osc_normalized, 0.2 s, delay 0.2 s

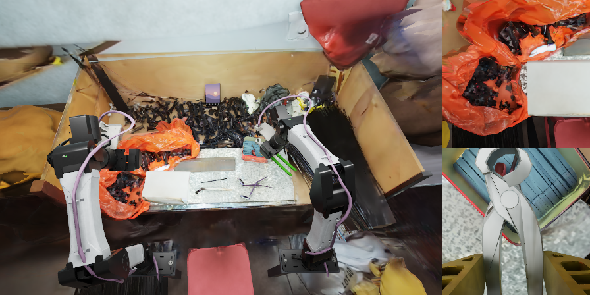R 408 -180 108, 18 15 -97, 64 -77 0, 37. L 269 338 310, 46 1 -89, -1 -100 -2, 94. Camera -88 29 972, 51 -1 -86, -2 -100 0

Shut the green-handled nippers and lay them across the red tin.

[0.097, 0.085, -0.009, 0.001, 0.002, 0.229, 1.00, 0.000, 0.000, 0.000, 0.000, 0.000, 0.000, -1.00]
